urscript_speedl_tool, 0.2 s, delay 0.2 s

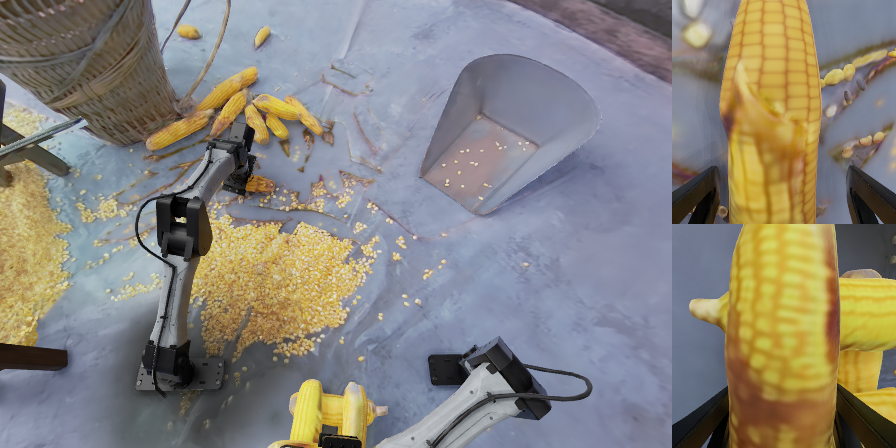R -6 763 -59, -25 96 10, 11 -8 99, 59. L -287 907 680, -17 92 36, 25 -31 92, 80. Camera 930, 1 87 50, 100 -1 0

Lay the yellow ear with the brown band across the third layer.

speedl(in_tool([0.000, 0.002, 0.002, 0.01, 0.01, -0.01]), a=5) # right
rq_move(64) # right
speedl(in_tool([0.000, -0.002, 0.004, 0.00, 0.01, -0.02]), a=5) # left
rq_move(154) # left
